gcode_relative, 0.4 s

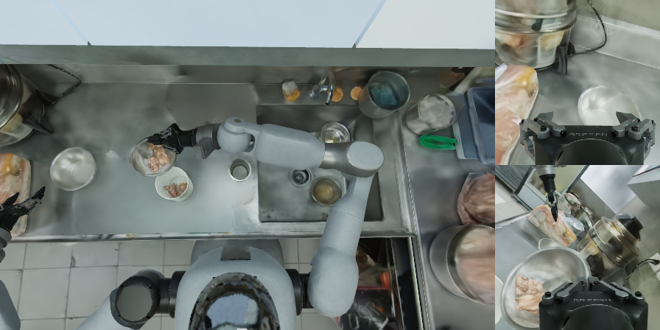R 425 275 280, 9 93 -34, 73 17 66, 5. L 287 697 154, 78 0 -62, 17 -96 21, 101. Camera 152 -5 1147, 21 -3 -98, -1 -100 3

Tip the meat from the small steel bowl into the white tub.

T1 G91 G1 X-29.4 Y-14.0 Z0.6 A7.6 B-13.9 C1.3 S0.0
T2 G91 G1 X0.0 Y0.0 Z0.0 A0.0 B0.0 C0.0 S101.8
